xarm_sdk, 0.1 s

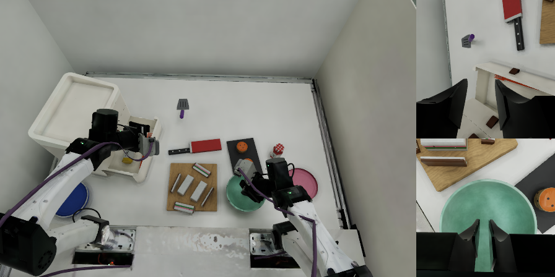R 172 -185 84, 32 61 -73, 87 -48 -3, 12. L 328 166 203, 48 -64 -60, -77 1 -64, 42. Camera -89 -42 963, 47 0 -88, 3 -100 2
right.set_servo_cartesian([172.4, -185.4, 83.8, -177.9, -43.3, 59.6])
right.set_gripper_position(111)
left.set_servo_cartesian([327.9, 166.3, 203.0, -133.2, -29.4, -118.2])
left.set_gripper_position(390)

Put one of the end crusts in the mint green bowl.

right.set_servo_cartesian([199.9, -168.0, 118.8, -174.8, -31.7, 53.6])
right.set_gripper_position(233)
left.set_servo_cartesian([327.9, 166.3, 203.0, -133.2, -29.4, -118.3])
left.set_gripper_position(394)
